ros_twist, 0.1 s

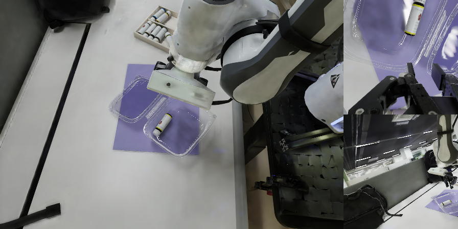R 443 4 125, 18 -11 -98, 95 -23 20, 33. Camera 422 350 668, 4 -44 -90, -100 -7 -1

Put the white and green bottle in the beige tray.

twist: {linear: {x: 0.043, y: 0.180, z: -0.040}, angular: {x: 0.07, y: -0.17, z: -0.50}}
gripper: {position: 0.033}
